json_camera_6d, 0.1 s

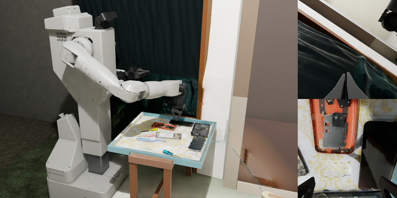R 200 120 1986, -1 94 33, 35 -31 89, 89. L -9 -198 2100, 91 -13 -41, 3 97 -24, 3. Camera 877, 0 -94 -34
{"right": {"position": [0.200, 0.120, 1.986], "rotation": [-0.938, -0.126, 0.322, 0.345, -0.305, 0.887], "gripper": 0.089}, "left": {"position": [-0.009, -0.198, 2.100], "rotation": [-0.425, -0.208, -0.881, 0.027, 0.970, -0.242], "gripper": 0.003}}

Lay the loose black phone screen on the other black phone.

{"right": {"position": [0.192, 0.117, 1.949], "rotation": [-0.939, -0.121, 0.322, 0.344, -0.309, 0.887], "gripper": 0.090}, "left": {"position": [-0.009, -0.198, 2.099], "rotation": [-0.424, -0.209, -0.881, 0.026, 0.970, -0.242], "gripper": 0.003}}
